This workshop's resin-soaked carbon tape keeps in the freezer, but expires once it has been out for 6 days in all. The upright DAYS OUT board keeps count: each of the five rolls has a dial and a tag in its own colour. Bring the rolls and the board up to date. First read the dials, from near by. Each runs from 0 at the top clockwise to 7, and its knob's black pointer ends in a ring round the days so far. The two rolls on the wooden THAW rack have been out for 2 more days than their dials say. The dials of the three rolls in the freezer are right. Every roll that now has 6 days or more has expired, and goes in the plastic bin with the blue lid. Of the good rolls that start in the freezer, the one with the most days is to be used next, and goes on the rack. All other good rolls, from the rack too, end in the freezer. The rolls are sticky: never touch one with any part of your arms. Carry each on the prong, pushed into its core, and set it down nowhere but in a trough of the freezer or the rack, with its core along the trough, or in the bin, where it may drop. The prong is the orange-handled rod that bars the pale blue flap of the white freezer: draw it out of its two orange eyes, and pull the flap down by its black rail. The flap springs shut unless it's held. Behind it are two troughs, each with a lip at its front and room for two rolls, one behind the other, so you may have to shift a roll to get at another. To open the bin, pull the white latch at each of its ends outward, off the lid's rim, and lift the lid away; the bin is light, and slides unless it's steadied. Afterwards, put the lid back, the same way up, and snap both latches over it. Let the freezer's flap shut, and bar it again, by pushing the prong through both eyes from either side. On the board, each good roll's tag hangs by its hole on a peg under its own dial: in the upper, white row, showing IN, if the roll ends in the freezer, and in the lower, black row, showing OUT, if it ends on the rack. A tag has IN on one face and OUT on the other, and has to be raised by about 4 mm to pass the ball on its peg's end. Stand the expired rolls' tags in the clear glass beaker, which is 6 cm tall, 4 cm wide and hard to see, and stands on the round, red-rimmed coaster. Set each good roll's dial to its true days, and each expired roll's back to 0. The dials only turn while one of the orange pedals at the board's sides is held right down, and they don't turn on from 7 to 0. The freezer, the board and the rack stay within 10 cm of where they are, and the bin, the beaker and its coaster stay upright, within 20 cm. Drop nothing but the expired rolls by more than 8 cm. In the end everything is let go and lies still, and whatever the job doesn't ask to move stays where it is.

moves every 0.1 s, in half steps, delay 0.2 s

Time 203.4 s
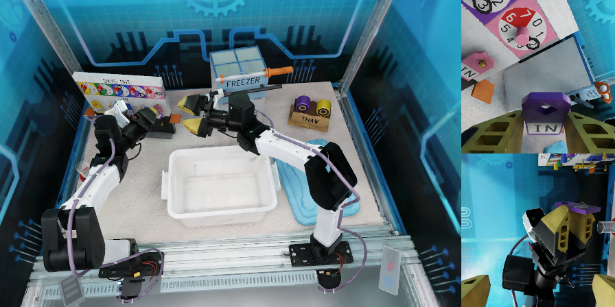C559 R465665385402502521502600501073 L440680397543519588557419489029

R498504502 L456552526504496564500
R498506502 L456550526504494564500
R498504502 L458548526504496564500
R498506502 L456548526504496564500
